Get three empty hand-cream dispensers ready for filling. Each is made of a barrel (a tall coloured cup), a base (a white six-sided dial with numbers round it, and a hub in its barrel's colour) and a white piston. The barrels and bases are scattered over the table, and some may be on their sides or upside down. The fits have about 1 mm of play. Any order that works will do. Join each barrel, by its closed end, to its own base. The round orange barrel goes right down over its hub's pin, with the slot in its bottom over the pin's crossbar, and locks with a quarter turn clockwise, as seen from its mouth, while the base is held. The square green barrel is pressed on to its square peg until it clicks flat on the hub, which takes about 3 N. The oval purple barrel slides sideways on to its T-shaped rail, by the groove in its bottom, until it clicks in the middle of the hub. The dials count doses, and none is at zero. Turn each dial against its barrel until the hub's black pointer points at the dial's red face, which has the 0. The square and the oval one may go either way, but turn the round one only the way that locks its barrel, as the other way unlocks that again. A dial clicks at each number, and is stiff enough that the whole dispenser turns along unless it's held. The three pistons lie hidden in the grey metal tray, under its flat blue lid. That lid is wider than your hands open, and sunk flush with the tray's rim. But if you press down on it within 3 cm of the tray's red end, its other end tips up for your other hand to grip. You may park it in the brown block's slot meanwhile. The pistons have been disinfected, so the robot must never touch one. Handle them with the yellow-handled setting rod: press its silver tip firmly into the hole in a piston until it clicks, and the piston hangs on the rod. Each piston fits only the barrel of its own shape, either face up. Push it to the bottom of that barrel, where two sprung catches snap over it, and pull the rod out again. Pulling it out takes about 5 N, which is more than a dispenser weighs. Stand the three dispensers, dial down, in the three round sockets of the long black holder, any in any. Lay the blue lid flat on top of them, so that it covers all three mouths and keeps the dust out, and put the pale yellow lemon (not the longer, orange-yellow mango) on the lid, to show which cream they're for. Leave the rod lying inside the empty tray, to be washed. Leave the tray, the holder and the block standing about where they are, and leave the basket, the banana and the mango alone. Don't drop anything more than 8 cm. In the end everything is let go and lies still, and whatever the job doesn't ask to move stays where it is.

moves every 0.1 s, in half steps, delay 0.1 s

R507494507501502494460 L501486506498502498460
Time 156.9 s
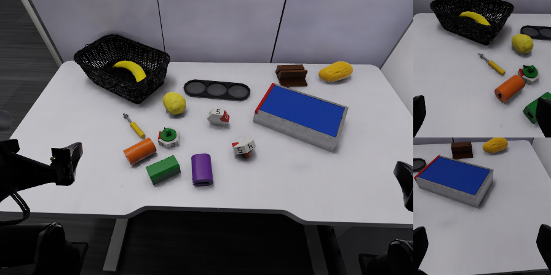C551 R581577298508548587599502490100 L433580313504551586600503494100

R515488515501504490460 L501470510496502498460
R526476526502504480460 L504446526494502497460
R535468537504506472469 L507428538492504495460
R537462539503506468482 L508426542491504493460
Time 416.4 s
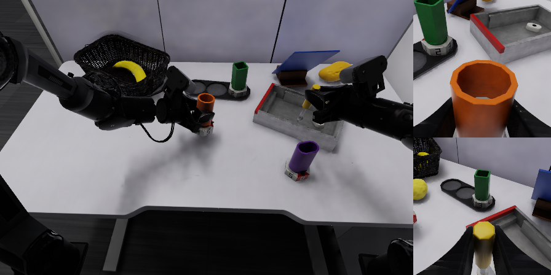C551 R556590355453532582587501550016 L499610366575545548556496417042

R542534476491518493490 L484450552506484497490
R546536472491518493490 L481442556506482496490
R551542465489522493490 L477432564506480496490
R540534474492516495490 L482442552506484496490
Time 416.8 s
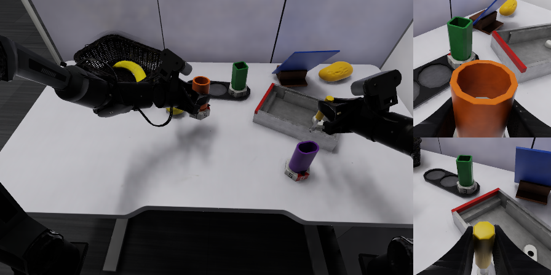C551 R564595350464537586592501539016 L496601376570542557564497423042

R528528480492512495490 L478440550506482496490
R523522484494508495490 L476436550506482496490
R521524482494508495490 L473426559505480494490
R515520487494506497490 L480438546505484494490
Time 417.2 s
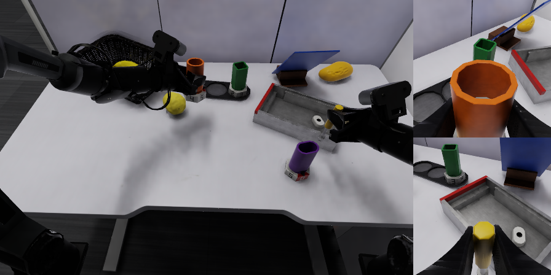C551 R568597347469539587594501533016 L493595383566540563570496429042

R509516491496504496490 L485446554504484496490
R506512496 L489450563504484496490
R504510496 L492460553502488496490
R504510496 L513490553498494498490
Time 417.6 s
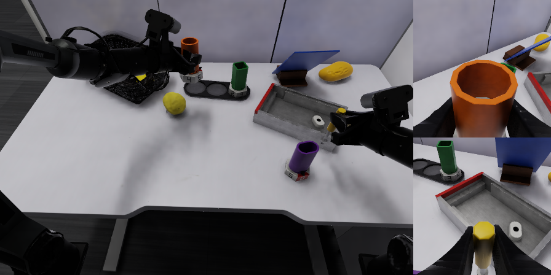C551 R569598347471539587595501531016 L491585393562535571576494436042

R502512496496500496490 L529518558494496501490
R502510496 L528526550494498503490
R500508496 L536536543494500503490
R500504498 L544542542494502503490
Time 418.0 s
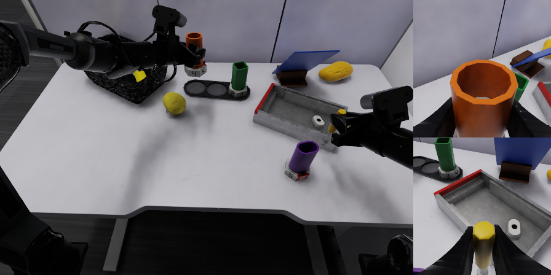C551 R570599346472541587595501530016 L495590401561537570577492437042

L550548544494504503490
L537532533
L535536529496500500490
L536538527496500502490
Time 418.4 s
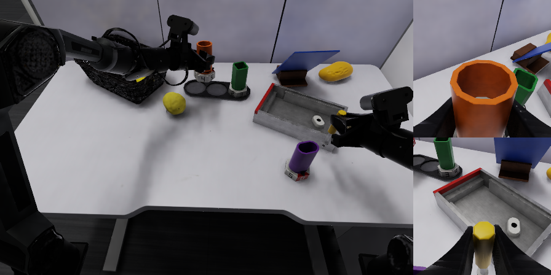C551 R570599346472541587595501530016 L500598406562540567576490436042

L538540527496502502490
L532532523
L524524518
L519518514
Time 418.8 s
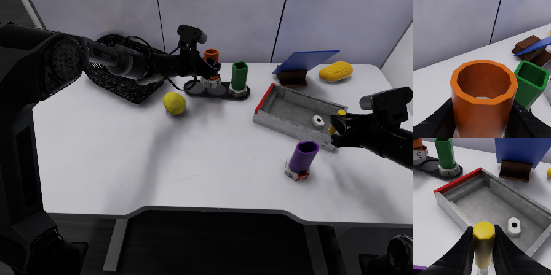C551 R570599346472541587595500531016 L505607409563543565575488435042

L517514513500500502490
L517510513
L515504511
L515504509
